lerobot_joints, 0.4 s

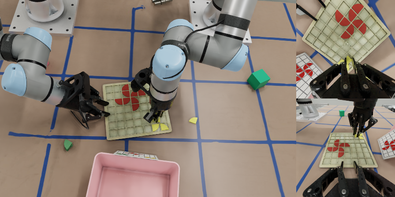R joints 86 -65 125 -138 -46 -108, 456 -83 19, -11 70 -70, 99 16 0, 40. L joints -107 -113 -113 -43 90 112, 481 94 26, -1 0 -100, -77 63 1, 23. Camera 866 10 817, -50 6 -87, 0 100 7
{"right_j1.pos": 86.1, "right_j2.pos": -65.4, "right_j3.pos": 124.7, "right_j4.pos": -138.1, "right_j5.pos": -46.4, "right_j6.pos": -108.0, "right_grip.pos": 45, "left_j1.pos": -106.7, "left_j2.pos": -113.2, "left_j3.pos": -112.7, "left_j4.pos": -42.9, "left_j5.pos": 90.0, "left_j6.pos": 112.1, "left_grip.pos": 26}

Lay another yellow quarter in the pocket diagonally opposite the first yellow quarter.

{"right_j1.pos": 86.1, "right_j2.pos": -65.4, "right_j3.pos": 124.7, "right_j4.pos": -138.1, "right_j5.pos": -46.4, "right_j6.pos": -108.0, "right_grip.pos": 44, "left_j1.pos": -107.5, "left_j2.pos": -113.6, "left_j3.pos": -112.1, "left_j4.pos": -43.0, "left_j5.pos": 90.5, "left_j6.pos": 107.9, "left_grip.pos": 0}
